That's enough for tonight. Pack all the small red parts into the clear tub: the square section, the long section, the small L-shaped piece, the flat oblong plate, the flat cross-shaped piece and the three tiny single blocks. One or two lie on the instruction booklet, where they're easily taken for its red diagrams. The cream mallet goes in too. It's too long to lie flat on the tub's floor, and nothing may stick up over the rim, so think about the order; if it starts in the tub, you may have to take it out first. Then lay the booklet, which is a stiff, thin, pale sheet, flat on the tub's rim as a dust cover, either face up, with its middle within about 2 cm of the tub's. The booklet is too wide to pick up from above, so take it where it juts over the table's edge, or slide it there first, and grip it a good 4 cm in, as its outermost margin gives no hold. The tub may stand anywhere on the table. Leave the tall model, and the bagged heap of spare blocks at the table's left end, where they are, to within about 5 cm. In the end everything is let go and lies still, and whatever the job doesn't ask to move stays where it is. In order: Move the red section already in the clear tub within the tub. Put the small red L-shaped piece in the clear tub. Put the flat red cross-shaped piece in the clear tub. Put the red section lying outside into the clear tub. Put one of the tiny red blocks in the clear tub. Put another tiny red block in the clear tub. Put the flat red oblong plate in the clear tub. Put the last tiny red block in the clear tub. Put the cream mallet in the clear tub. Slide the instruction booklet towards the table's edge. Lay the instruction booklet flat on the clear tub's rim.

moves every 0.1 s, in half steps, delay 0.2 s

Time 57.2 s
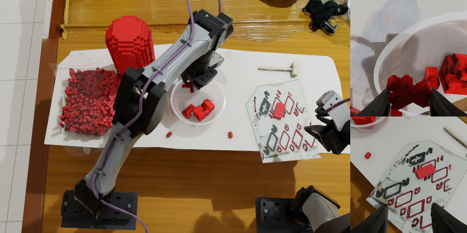C571 R586693313456577546574502567042 L509715350486598487571501429038

L545518490498460500490
L549526488496474500490
L541522488496484500490
L525524486496490500490
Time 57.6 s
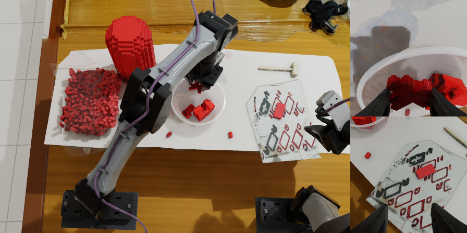C571 R586693313456577546574502567042 L515719351490598485586501449038

L511520483496492500490
L507520487
L509510493
L514502501505496494490
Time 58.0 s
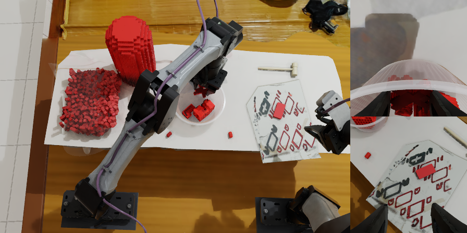C571 R586693313456577546574502567042 L518725349489598483588501452038

L516496503505496494490
L514496501505496494490
L516492503505498494490
L514496501505498494490
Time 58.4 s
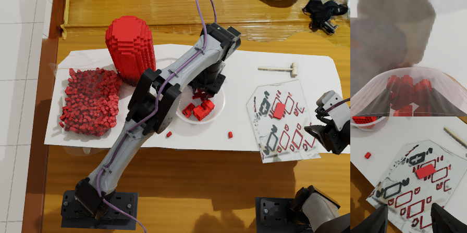C571 R586693313456577546574502567042 L517730348488597481588502452038

L514494503505498494490
L514494503505498494490
L514494503505498494490
L514494503503498494490
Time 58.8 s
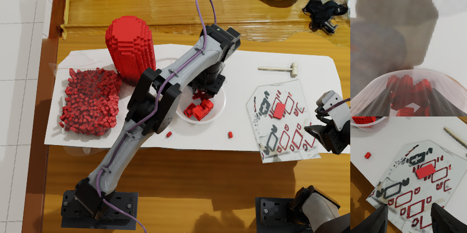C571 R586693313456577546574502567042 L517731348488598481588502452038

L514494503504498496490
L514494503504498496490
L514494503504498496490
L514494503504498496490
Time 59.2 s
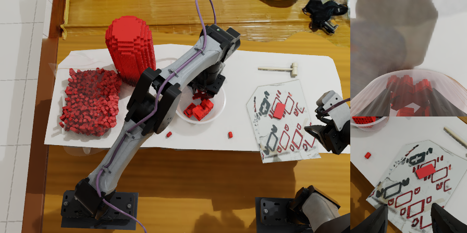C571 R586693313456577546574502567042 L517731348488598482588501452038

L514494503504498496490
L514492503504498496490
L514494503504498496490
L512494503504498496490
L512494503504498496490
L512494503504498496490
L512494503504498496490
L512494503504498496490
L512494503504498496490
L512494503
L510494501
L510490501507500493490
L510488501511500491490
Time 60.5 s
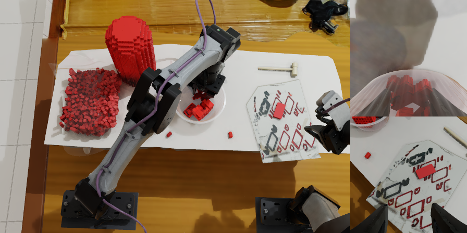C571 R586693313456577546574502567042 L517731348489598482588502453038

L512486501517500488490
L516486505521502488490
L518486504519502488490
L516486505519502490490
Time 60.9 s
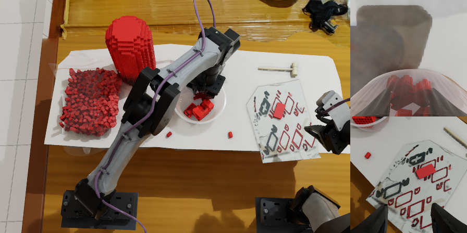C571 R586693313456577546574502567042 L518731348492599486589501454038

L512490505513500493490
L510492505510500495490
L508494505506500497490
L504494504
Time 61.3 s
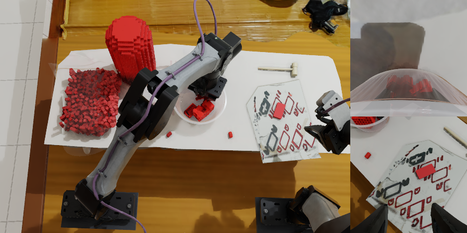C571 R586693313456577546574502567042 L520731348496600493589500454038

L504494504
L504494504
L504494504
L504494502
L504494502
L504494502
L504494502
L504494502
L502496502
L500496502
